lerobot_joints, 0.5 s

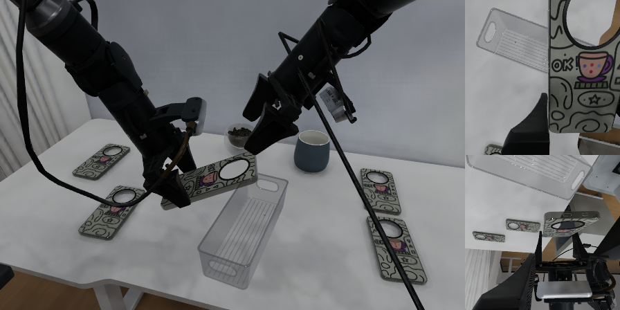R joints 30 104 -73 40 58 86, 275 -12 285, -14 57 -81, -97 -23 0, 98. L joints -26 98 -41 -48 25 91, 246 94 184, 10 -44 -89, -97 -24 1, 80. Camera -158 -91 516, 82 21 -54, 25 -97 0
{"right_j1.pos": 29.6, "right_j2.pos": 104.3, "right_j3.pos": -73.4, "right_j4.pos": 39.9, "right_j5.pos": 57.7, "right_j6.pos": 85.9, "right_grip.pos": 100, "left_j1.pos": -26.0, "left_j2.pos": 98.4, "left_j3.pos": -40.7, "left_j4.pos": -48.2, "left_j5.pos": 24.9, "left_j6.pos": 91.0, "left_grip.pos": 81}

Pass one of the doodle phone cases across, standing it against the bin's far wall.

{"right_j1.pos": 31.9, "right_j2.pos": 111.1, "right_j3.pos": -68.2, "right_j4.pos": 46.3, "right_j5.pos": 47.6, "right_j6.pos": 77.8, "right_grip.pos": 100, "left_j1.pos": -26.0, "left_j2.pos": 98.4, "left_j3.pos": -40.7, "left_j4.pos": -48.2, "left_j5.pos": 24.9, "left_j6.pos": 91.0, "left_grip.pos": 71}
